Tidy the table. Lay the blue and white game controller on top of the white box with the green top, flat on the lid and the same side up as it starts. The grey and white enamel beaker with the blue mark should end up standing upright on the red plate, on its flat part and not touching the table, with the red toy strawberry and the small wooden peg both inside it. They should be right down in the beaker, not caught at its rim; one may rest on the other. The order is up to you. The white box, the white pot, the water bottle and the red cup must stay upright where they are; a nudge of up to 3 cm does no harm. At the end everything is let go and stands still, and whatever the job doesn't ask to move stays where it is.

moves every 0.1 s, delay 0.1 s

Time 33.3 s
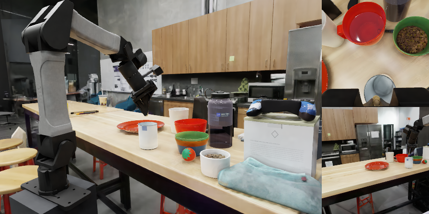C507 R485531443550584521519513403010

R509518502495502503491
R508513503497502502491
R508508503498501501491
R508509504498501501491
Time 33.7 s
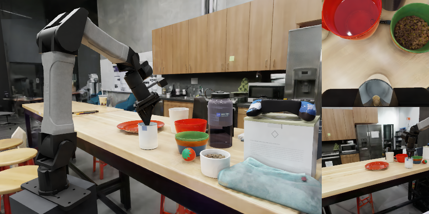C507 R486541443545589512518505402010

R508506504499501501491
R508503505499502500491
R508501505
R508500506501502499491
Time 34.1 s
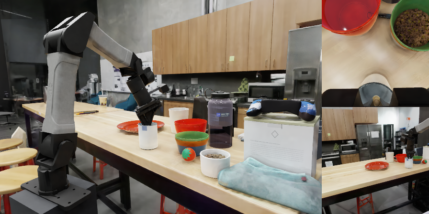C507 R486546442542590508518500402010

R508499506501502499491
R509501506500502500491
R509502506
R509498506
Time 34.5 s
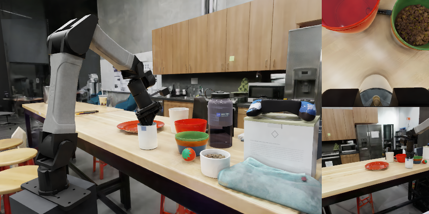C507 R486549442540591506517498402010

R508496506
R508496506
R508495506
R508495506
R508495506
R507495505
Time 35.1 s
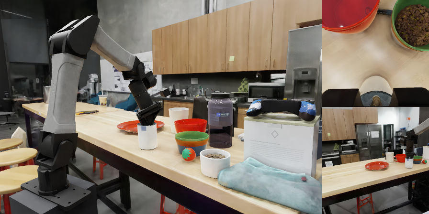C507 R487549442540591505517498401010

R505495504
R504495504
R502496503
R501497502
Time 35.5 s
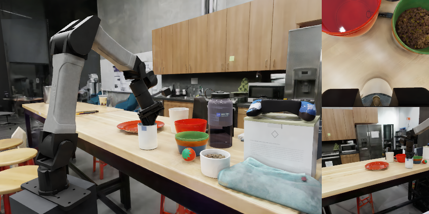C507 R488549443541591506516499401010

hold
hold
hold
hold
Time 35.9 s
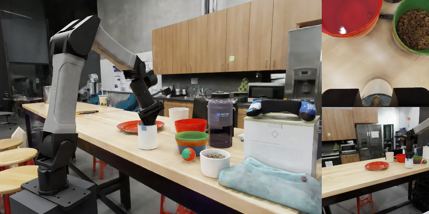C507 R488548444541591507516500401010

R500500499499500500514
R500500499499500500511
R500500499499500500510
R499501499499500500495
hold
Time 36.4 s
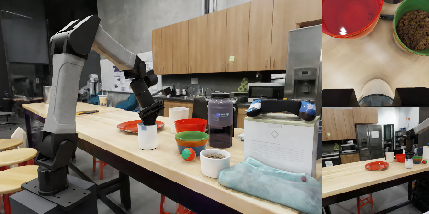C507 R488548444542591507516500401018

hold
hold
hold
R500496500501500499500
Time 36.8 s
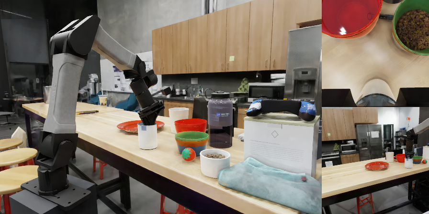C507 R488548444542591506516499401020

R500491500502500498500
R500480501505500497500
R500469501508500495500
R501456501512499493500
R502445501515499491500
R506446493511492491500
R510452486506486493500
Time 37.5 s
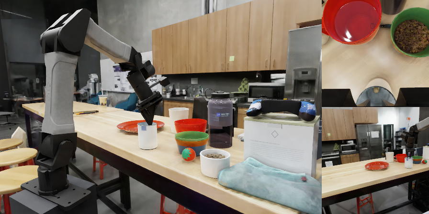C507 R489538444547587514516507402020

R516462477501480494500
R518469472499476495500
R518477469499473495514
R518483469499472494514
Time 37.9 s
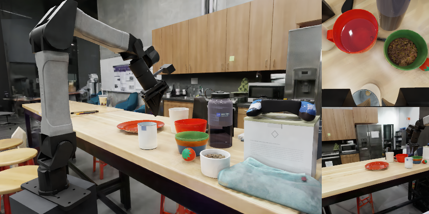C507 R495529436549585521529507405023

R516492469499471494522
R513503468497470495513
R511514468496469496523
R511517470496469496511
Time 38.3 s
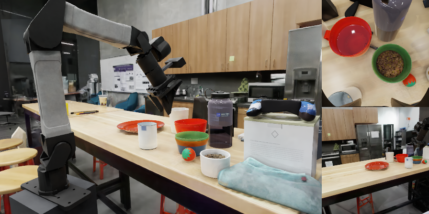C507 R504526425548583530549503413054

R510518471497469495511
R510517473498469494500
R510519474498469494505
R511521475498469494500
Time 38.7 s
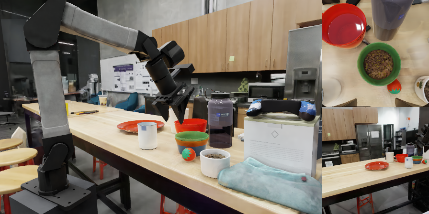C507 R511532414542583537568499426068

R505516486499476496500
R504520488498478497500
R503522489498479498500
R505523486498481498500
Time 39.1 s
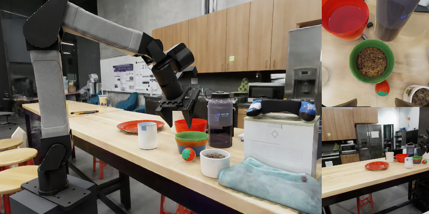C507 R515535408538581544581494441068

R501519490499485499500
R499517494500486499500
R499515494500488499500
R500516493500489499500
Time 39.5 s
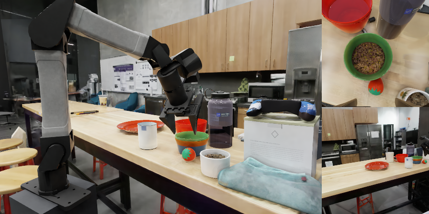C507 R518539404534582547587491452068

R499516493500490500500
R498515495500491500500
R498514495500491500500
R498513495500492500500
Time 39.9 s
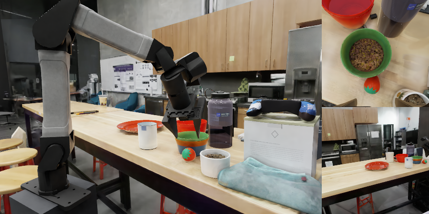C507 R519541402532582548590490458068

R498512495500492500500
R497510497501494500500
R496508499501495500500
R495507500501496501500
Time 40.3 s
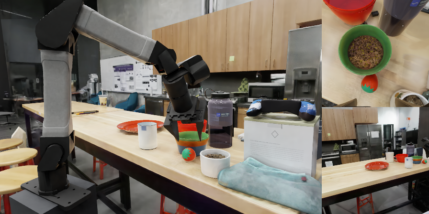C507 R520543400530582549592489462068

R494507500501497501500
R495507500
R494507500
R495507499
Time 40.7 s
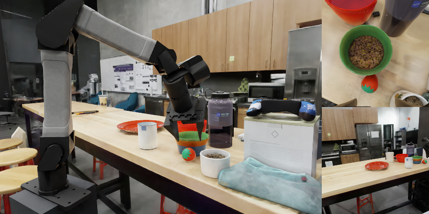C507 R520543400530581550592489463068

R496505499
hold
hold
hold
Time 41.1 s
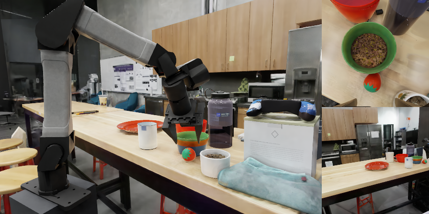C507 R519545400528582551593490465068

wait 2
R501503503500500501500
R502507505499499502500
R503515510499498505500
R504519513498497506500
R507516514499497505500
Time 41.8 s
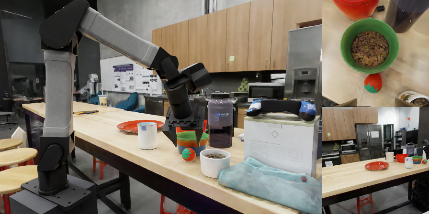C507 R519549400524583550593494465068

R509507516499497502500
R511500515500497499500
R511499514500497499500
R510500512
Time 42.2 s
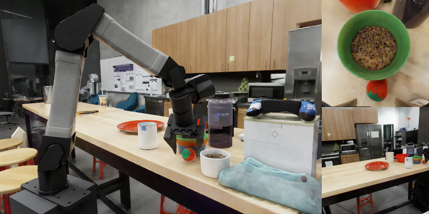C507 R518555403518585549595499468068

R510500512500498499500
R509500512500498500500
R510500513
R509498511
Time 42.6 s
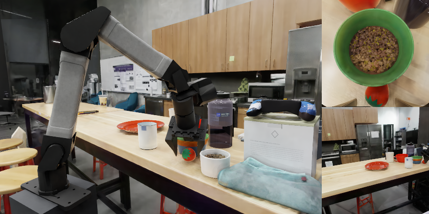C507 R519557404516586549595501469068

R508495509
R508493509
R508493509
R508493508
R508493508
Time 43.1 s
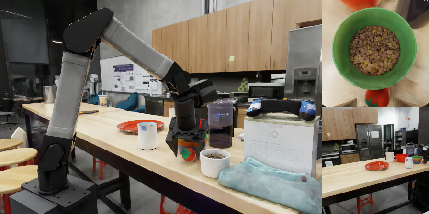C507 R519558405515586549595501469068

R507495507
R504498504
hold
hold
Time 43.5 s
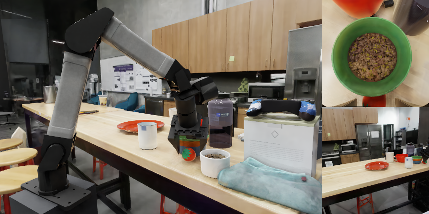C507 R521556407516585550596499470068

hold
hold
hold
hold
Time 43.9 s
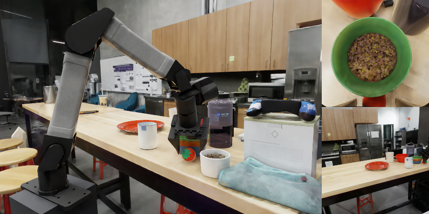C507 R521556407516585550595499470068

hold
R500500499499499500460
R500500499499499500460
R500500499499500500473
R499501499499500501491
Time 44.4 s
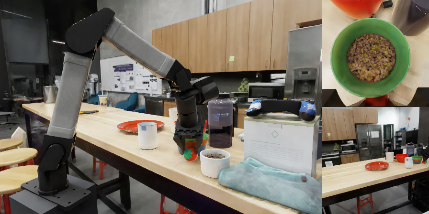C507 R522556407517585550595499470036

R498501499500500501493
R498500499500499501493
R499500499500499500493
R500495499500500499490
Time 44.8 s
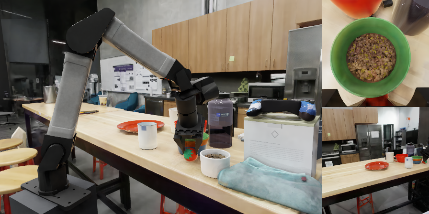C507 R521556407516585550595500470035

R501490498501500497490
R502480495502500494490
R503471493503500491490
R503461491503499488490
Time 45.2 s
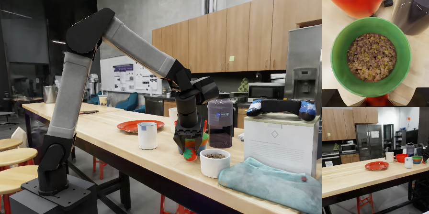C507 R522556407516585550595499470035

R503456489504499487490
R501458487504500488490
R501460487504500488490
R497460491504500491490
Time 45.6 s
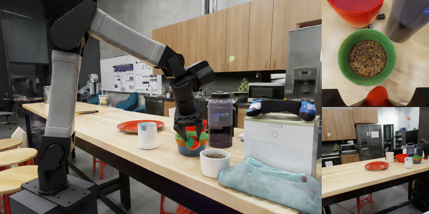C507 R523545404526582552595489470035

R492458495504500493490
R488456503505500495490
R487452511505501495490
R481453519505501495490
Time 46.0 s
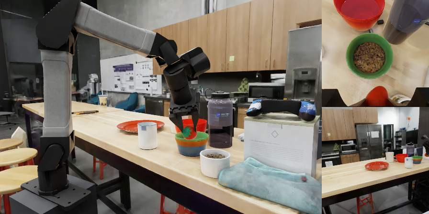C507 R520536403528581552594487470035

R476458526505502497490
R472466528505503499490
R472471526504505499490
R471478526503506500490
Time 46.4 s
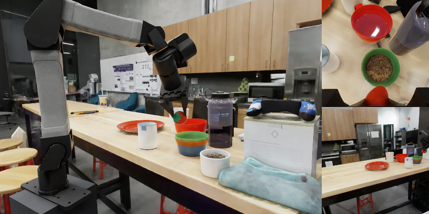C507 R513526412528578555595487471035

R470482526503506501490
R469489526503507502490
R469495525503507502490
R469499525503507502490
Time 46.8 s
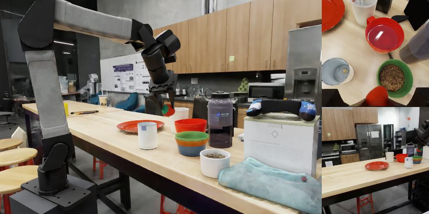C507 R504522423528578557595488470035

R467505523502507503490
R470507521502507503490
R474507517502507503490
R479505512502507502490
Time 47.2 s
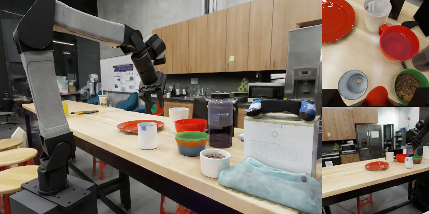C507 R495523434527577557594490469035

R486503504502507501490
R488503502502506501490
R489502502502505501490
R489502503502504501490
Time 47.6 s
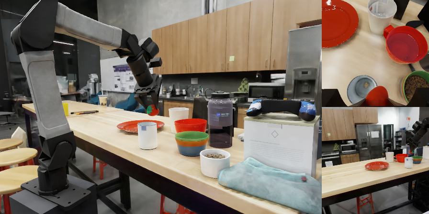C507 R491524438528577557593492465035

R489502502502503501490
R490503501501503501490
R490503501
R491503502
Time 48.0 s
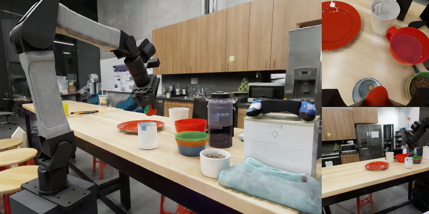C507 R488525441528577557593493464035

R492504502
R494504499
R495505497
R496505495
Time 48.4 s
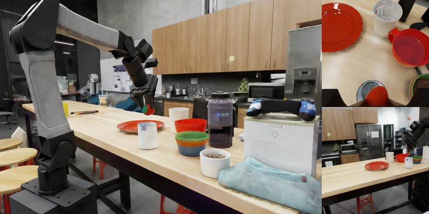C507 R486524443528577558593493464035

R496505495
R496505496
R496505496
R497502496
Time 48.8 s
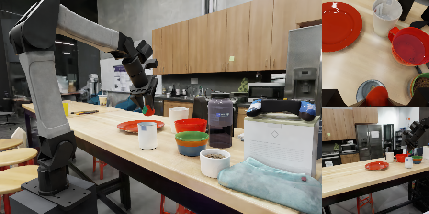C507 R486526442528577557593493463035

R498498498
R499495499
R500496500
hold
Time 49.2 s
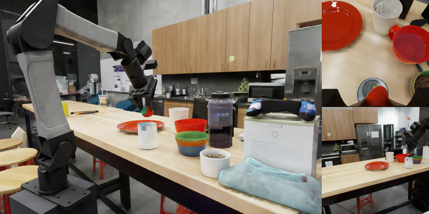C507 R486526442529577557592493462035

hold
hold
R500506502499500501490
R500511505498499502490
R500523508495499504490
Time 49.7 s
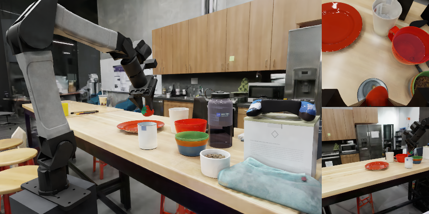C507 R486525442529576558592493462035

R501534509492499507490
R501533507492500507490
R501530505492500506490
R501524504494500505490
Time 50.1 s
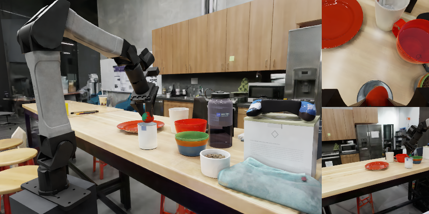C507 R485532444525581553593496463035

R502524504494500505490
R502521504494500504490
R503518504495500503490
R503515504496500503490
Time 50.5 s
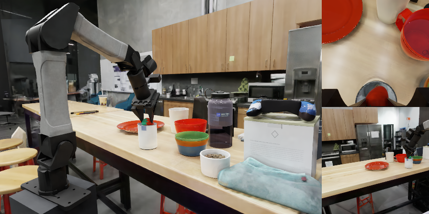C507 R485538444522584549593497463035

R503514504496500503490
R503513505497500503490
R504512505497500502490
R504512506497500502490
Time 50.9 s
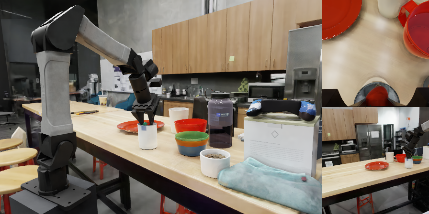C507 R485542444520586546593498464035

R504509506498500502490
R504506506
R504503506
R504503506
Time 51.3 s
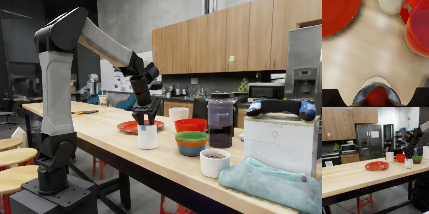C507 R485544444518588545593499464035

R504503506
R504502505
R503499503
R502499502
